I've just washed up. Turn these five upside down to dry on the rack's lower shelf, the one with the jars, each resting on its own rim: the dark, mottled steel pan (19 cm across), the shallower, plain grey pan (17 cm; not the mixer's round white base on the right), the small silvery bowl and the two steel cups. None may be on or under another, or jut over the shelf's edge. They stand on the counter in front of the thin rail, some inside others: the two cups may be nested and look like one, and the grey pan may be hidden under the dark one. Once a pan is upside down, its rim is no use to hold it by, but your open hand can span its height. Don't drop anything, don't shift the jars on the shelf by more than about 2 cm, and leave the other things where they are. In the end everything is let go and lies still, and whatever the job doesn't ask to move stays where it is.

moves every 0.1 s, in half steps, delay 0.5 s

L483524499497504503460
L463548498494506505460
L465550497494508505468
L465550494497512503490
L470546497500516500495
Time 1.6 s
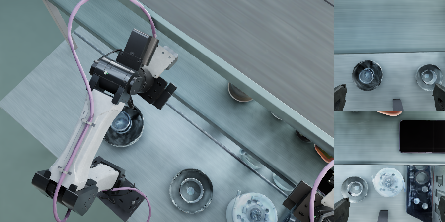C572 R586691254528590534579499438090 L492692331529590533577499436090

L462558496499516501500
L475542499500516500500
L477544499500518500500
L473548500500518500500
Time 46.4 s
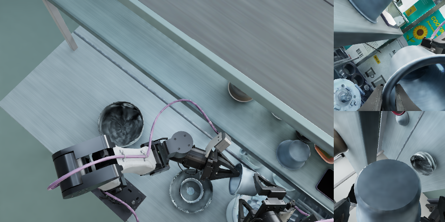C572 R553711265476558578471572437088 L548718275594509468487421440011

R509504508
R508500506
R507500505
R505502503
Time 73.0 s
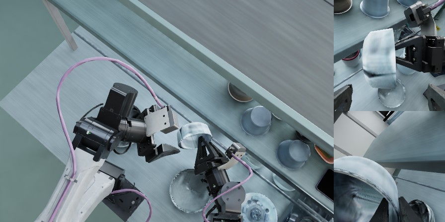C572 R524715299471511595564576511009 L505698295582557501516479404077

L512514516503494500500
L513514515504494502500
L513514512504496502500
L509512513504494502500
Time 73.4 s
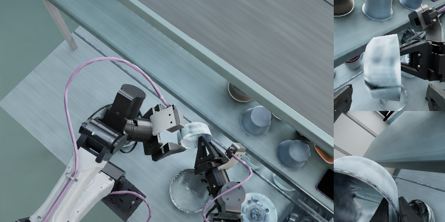C572 R524715299471511595564576511009 L509700297582557503518479404077

L505512514503494500500
L502510514503494500500
L502508511
L502508511
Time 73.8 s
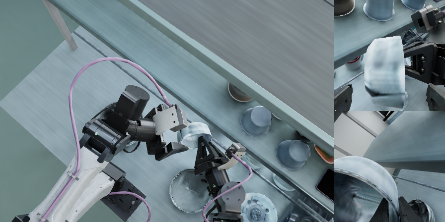C572 R524715299471511595564576511009 L511701297582557503519479404077

L501508510
L501506507
L500502506
hold
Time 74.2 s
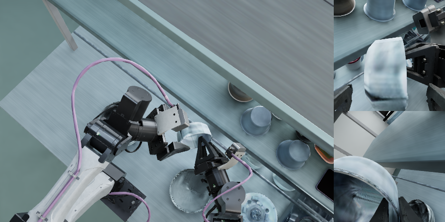C572 R524715299471511595564576511009 L511702298582557504520479404077

hold
hold
hold
L500502500500502500460
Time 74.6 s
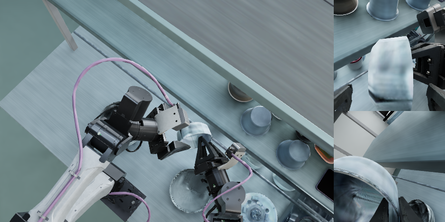C572 R524715299471511595564576511009 L511703299582557506522480404077

L500502500500502500460
L501500499500500500466
L500502500501500501486
L500500500501500501486
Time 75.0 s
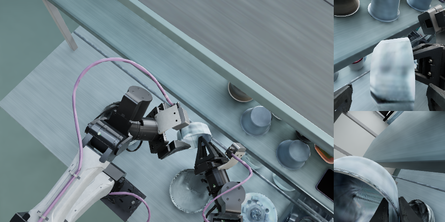C572 R524715299471511595564576511009 L511703299582557507522480404077

L499502501501500501486
hold
hold
hold
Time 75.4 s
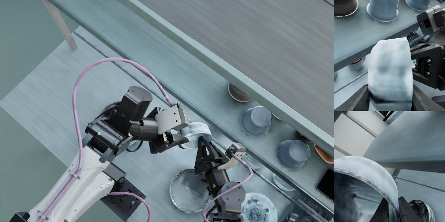C572 R524715299471511595564577511009 L511702299582556506521480404040

hold
R500500500500500500532
R500502500500500500532
R500500500500500500523
hold
L502498496
L502498496
R508498476 L502498496
R514496453 L502498496
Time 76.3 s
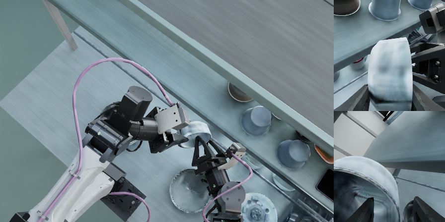C572 R524715299471511595563577510039 L511703299582557508522481404040

R507510445492500500500 L502498496
R491530451483498499500 L502498496
R474564480467496500500 L495492515506498500490
R463588498456496499500 L485486535514496501490
R455594510453498496500 L474478558527492500490
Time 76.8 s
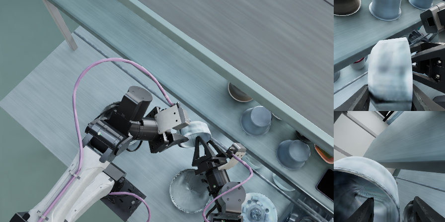C572 R525714298472510595564577511039 L511703300581557508522481404039

R461576519458502495500 L465468574538490501490
R476546518472504493500 L472466559537494499490
R481540517475506493500 L472464559538496501490
R476544516475506493500 L471464566542496502490
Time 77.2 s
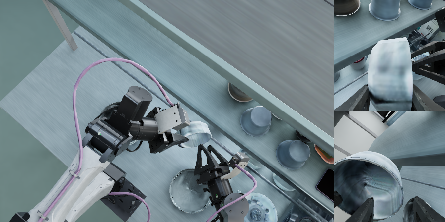C572 R524714293471514595563577508039 L511703300581558508522482404039

R472544514475504493500 L471462569541496501490
R471544515475504493500 L467460575545496503490
R472544517475506493500 L466456576548498503490
R472542517475504493500 L466456576548496503490
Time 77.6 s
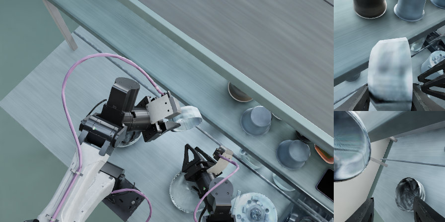C572 R517726295469533589565576495039 L505702310579557521530494405039

R471544515475504493500 L463454579548498506490
R469546514475506493500 L461454580548498506490
R467548514474506491500 L457452584548498508490
R468550512474506491500 L453452582549498510490
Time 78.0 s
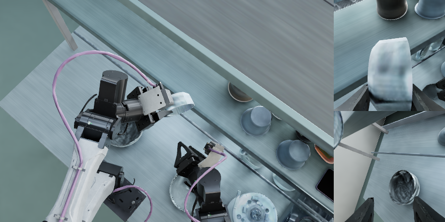C572 R512732297470544585567573486039 L499701320576555534534509407039

R471548512474506491500 L451452581549500510490
R472550511474506491500 L450452582549498513490
R480540505479506495500 L465456560541502509490
R483542502479506495500 L463458560541502509490
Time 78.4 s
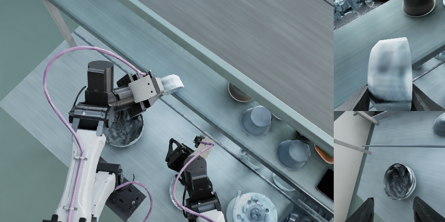C572 R506738301472554579569569477039 L492699331572552546538525411039

R481546503478506493500 L455458564542500511490
R475550508475504493500 L442460576543498512490
R480542505478504493500 L455462561536498511490
R483544502478504493500 L454460560538498512490
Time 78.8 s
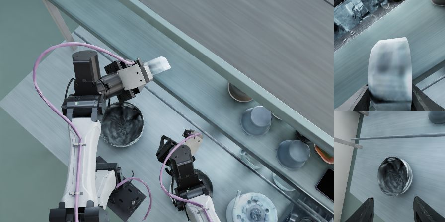C572 R499745304474564572570564469039 L483697344568546558539544419039

R483548502476506492500 L451458560542498514490
R478556506474504491500 L436460570545496514490
R486546499478504493500 L451466557538498512490
R487546498476504492500 L450466555539498514490
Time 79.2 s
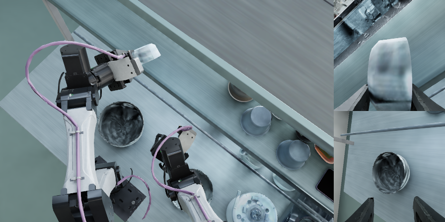C572 R496750306476570567571560463039 L476696352565542564539554425039

R485550498474504491500 L446464556540498515490
R479556503471504491500 L431468564542496517490
R477562502469504490500 L427472568543496518490
R479566497468504488500 L428468569546496521490
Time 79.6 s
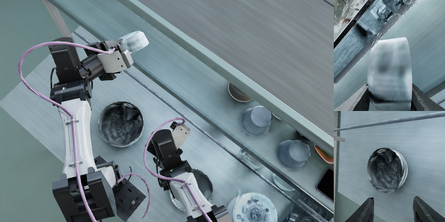C572 R492755309477576561571556457039 L468695360561536571538566435039

R479566495468504488500 L429460568550496523490
R481566493467502487500 L428462567548496524490
R481566490467502487500 L425464567547496525490
R481564490467502487500 L424468568545494527490
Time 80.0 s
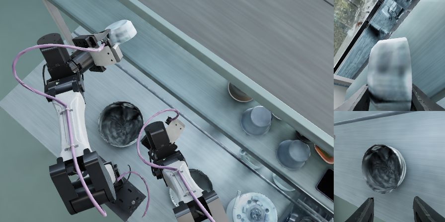C572 R488761313479582554571551451039 L459695368557529577535576445039

R488554481471502488500 L443468551537496521490
R489554478471502488500 L445474549534496520490
R486558478469502490500 L440480550533496522490
R477564486468502488500 L427488562534494523490
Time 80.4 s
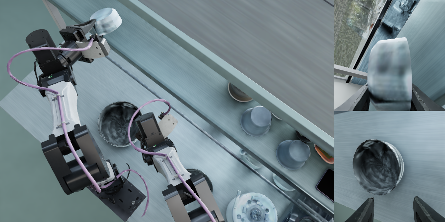C572 R483768317482588545571543445039 L448696378553521582530586459039

R481556479471500491500 L438494550529492520490
R483558472469500490500 L439500546526492520490
R483558469469502490500 L439502546527492521490
R479566476467502490500 L427508554528492523490
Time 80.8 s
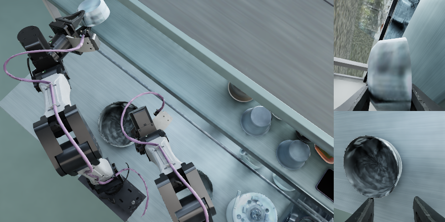C572 R480775319485592537572536440039 L439697386550513586522593472039

R485558468469502490500 L438510545523492520490
R488558462469502490500 L446516535520492517490
R492554458469502490500 L456514529517494517490
R491552465474502491500 L459514529517494517490
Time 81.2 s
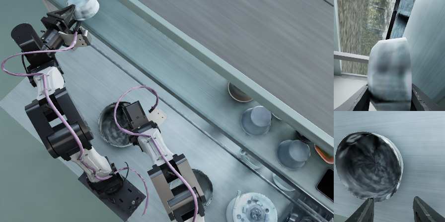C572 R475781322487595529572529437039 L430700393547508588515597482039

R494550463474502491500 L459516526515494514490
R498544459474502491500 L465512521512494511490
R498542462476500492500 L474508515509494508490
R501538462479500492500 L481506512510494505490
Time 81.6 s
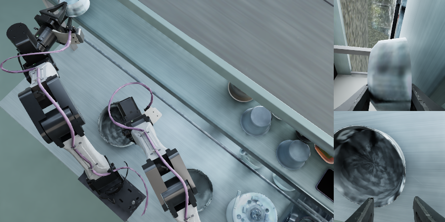C572 R471788324489597522571523434039 L422706399545505589508599490039

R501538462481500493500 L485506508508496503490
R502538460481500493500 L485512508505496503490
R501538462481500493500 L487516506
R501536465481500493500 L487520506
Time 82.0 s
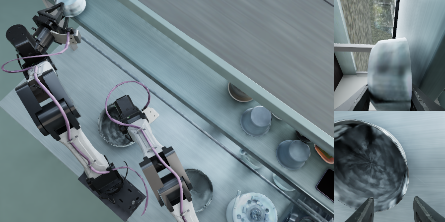C572 R469792325490598517570519432039 L418710402543504590503600494039

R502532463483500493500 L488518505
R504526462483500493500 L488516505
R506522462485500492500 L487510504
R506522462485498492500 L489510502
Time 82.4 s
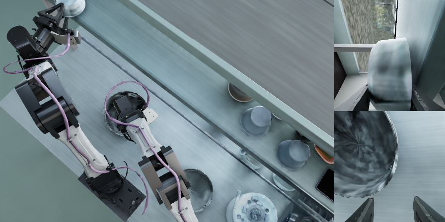C572 R468795324490599514570517431039 L418711403543502590501600497039

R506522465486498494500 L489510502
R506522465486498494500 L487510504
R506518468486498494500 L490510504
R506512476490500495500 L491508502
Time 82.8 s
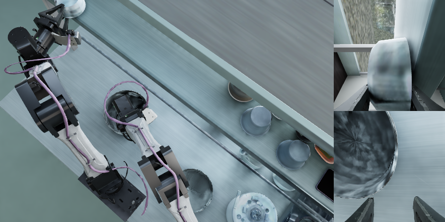C572 R467797324490599513569516430039 L417713403543502590500600498039

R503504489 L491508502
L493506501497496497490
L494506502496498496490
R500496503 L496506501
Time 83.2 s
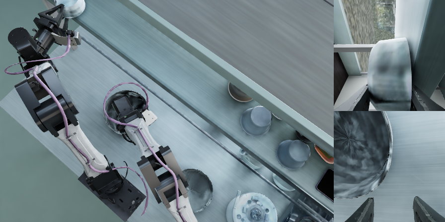C572 R467799322492599509570512430039 L417713403543501590500600499039

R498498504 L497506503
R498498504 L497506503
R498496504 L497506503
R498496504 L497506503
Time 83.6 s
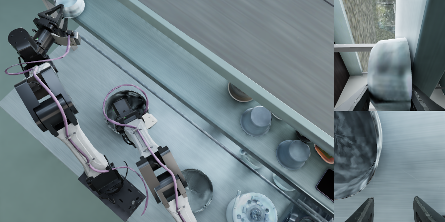C572 R468800319494600505570508429039 L417713403543501590499600500039

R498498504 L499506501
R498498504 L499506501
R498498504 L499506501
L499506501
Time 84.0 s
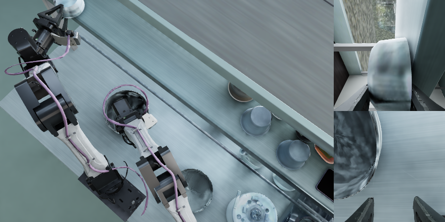C572 R468800319494600506570509429039 L416713403543501591500600499039

L500506500
L500506500
L500506500
L500504500499498499538
L500504500499498499538
L501500499500500500527
L506486495507502505500
L507478496508504506500
L507478496508504506500
L504478496508502506500
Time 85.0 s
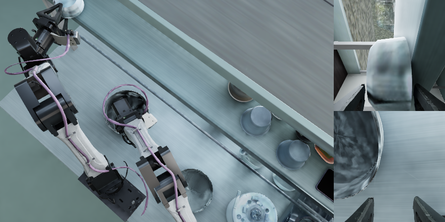C572 R468800320493600506570509429039 L416715404541502591502600497063

R509506519510496491500 L504484496508502506500
R516512536519494483500 L505492493507502505500
R527520554530492473500 L496496477505502503500
R533528559532490466500 L487496461
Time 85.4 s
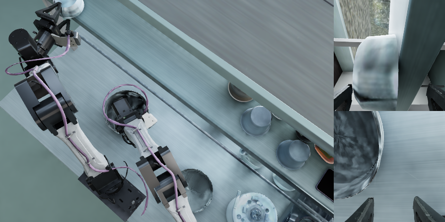C572 R468800320493600506570509429039 L415717404541504591504600494077

R536532559533488462500 L480492451
R535530560533488462500 L482480447505504503500
R526536541524490470500 L495468464507506505500
R520542525517494480500 L507462481508506506500
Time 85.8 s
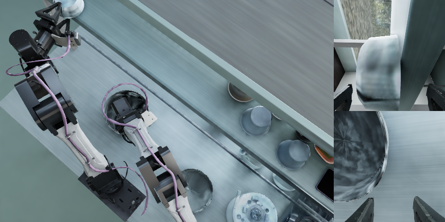C572 R468800323496599511571511430039 L415716403541502591502600496077

R512536511509496486500 L513466494507506505500
R508536503506496489500 L513474496505506503500
R504532504506496492500 L513478496504506504500
R502530506505496493500 L513478496504506504500
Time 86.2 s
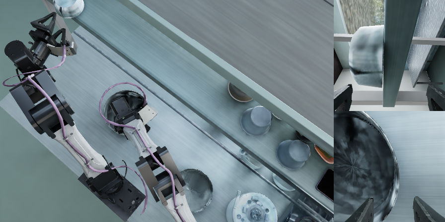C572 R472804332508596526575511434039 L411720396539503592504600495077

R503528503505496493500 L511480498503504503500
R504528502502498493500 L507486499
R506526500502498493500
R504524499502498493500 L500506500
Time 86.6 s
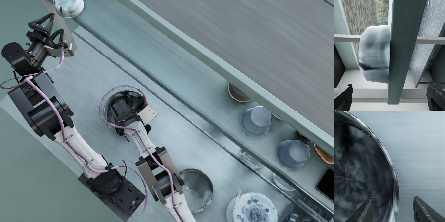C572 R474810333512595529576510436039 L410718395539502592503600497077

R507524493500498492500 L499508501
R507526493500498492500 L499506501
R507520496502498493500 L499506501
R507516496502498493500 L499504501
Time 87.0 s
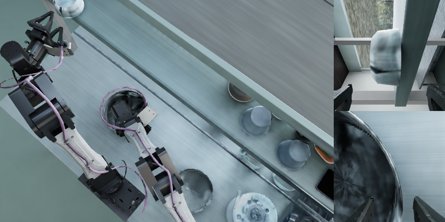C572 R473813334512594531576511436039 L411715394541501591501600499077

R507510496502498493500
R507510496502498493500
R507510496502498493500
R507510493502498493500
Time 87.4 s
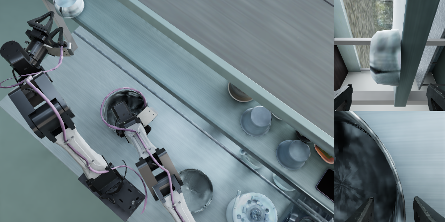C572 R473816334512594531576511436039 L411715394541501591501600498077

R507510493499498493500
R506510492498498494500
R505508493
hold
